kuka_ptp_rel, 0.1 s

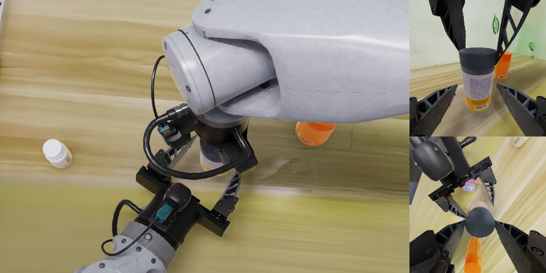R joints 1 -68 -21 -103 20 48 59, 321 0 135, 0 0 -100, 87 50 0, 51. L joints 124 -73 -64 -108 1 -5 1, 316 5 68, 84 -48 -26, -50 -87 0, 76. Camera 100 8 850, 30 2 -95, 5 -100 0

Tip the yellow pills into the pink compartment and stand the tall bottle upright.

R: GRIP(9.7)
L: PTP_REL {A1 -0.22, A2 -0.22, A3 0.03, A4 0.19, A5 0.11, A6 -0.06, A7 0.11}
L: GRIP(35.8)
